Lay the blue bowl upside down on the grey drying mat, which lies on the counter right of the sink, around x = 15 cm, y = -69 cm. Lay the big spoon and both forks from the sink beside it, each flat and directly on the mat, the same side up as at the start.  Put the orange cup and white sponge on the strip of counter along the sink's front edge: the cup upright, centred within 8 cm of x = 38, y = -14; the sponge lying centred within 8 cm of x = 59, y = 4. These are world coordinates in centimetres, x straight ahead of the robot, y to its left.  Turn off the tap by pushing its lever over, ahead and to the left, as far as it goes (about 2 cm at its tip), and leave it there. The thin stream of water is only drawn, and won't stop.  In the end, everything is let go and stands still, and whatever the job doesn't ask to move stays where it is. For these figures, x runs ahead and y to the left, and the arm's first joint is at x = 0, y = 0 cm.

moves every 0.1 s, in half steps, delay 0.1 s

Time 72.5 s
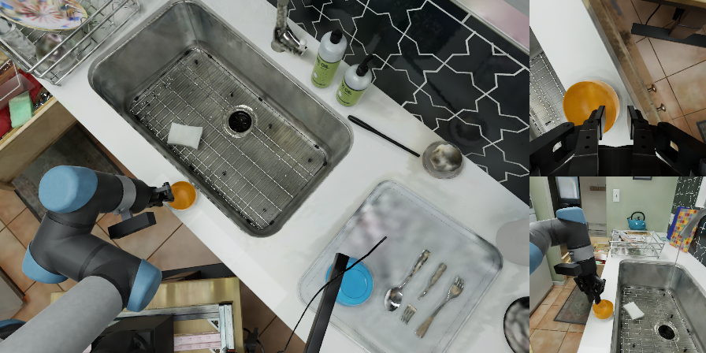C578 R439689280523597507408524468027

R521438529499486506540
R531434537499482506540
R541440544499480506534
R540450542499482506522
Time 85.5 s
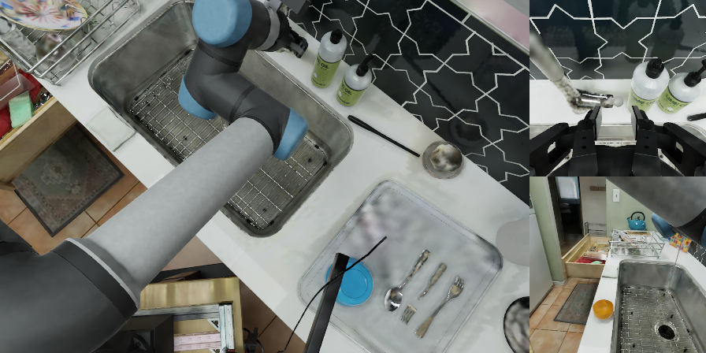C578 R519646364544577547573500431034

R501504502
R500504500
R500504500
hold
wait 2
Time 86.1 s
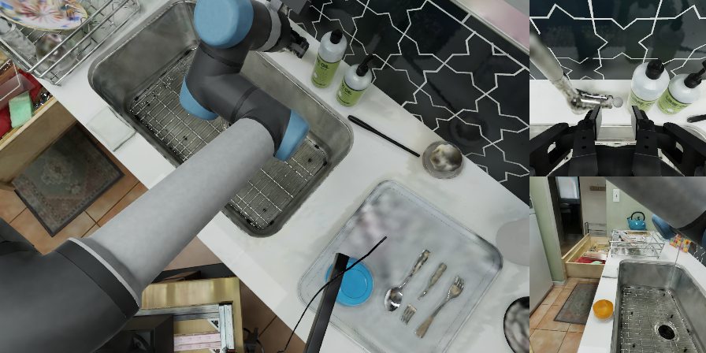C578 R519647364544577547573500432034

hold
R517526517
R544574547
R553594558
R532562536
R510518510
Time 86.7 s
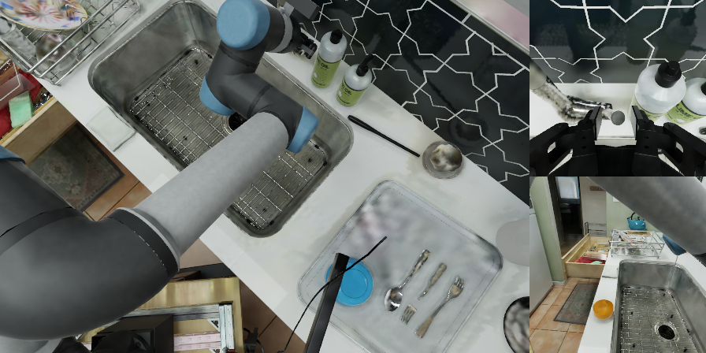C578 R525658371544577547573500432034

hold
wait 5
R492494509
R484492518
R479492522
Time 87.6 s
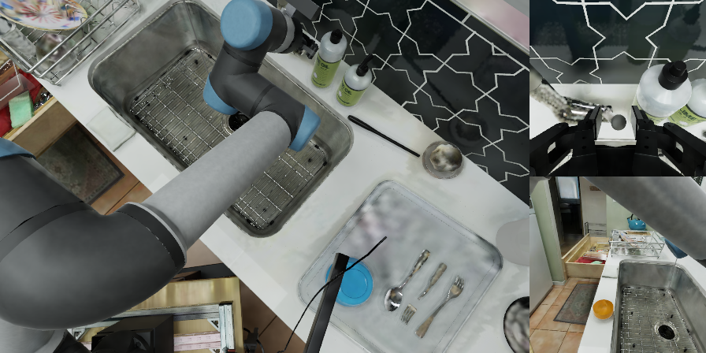C578 R525659373544577547573500432034

R479496522
R479498522
R482502520
R483502517
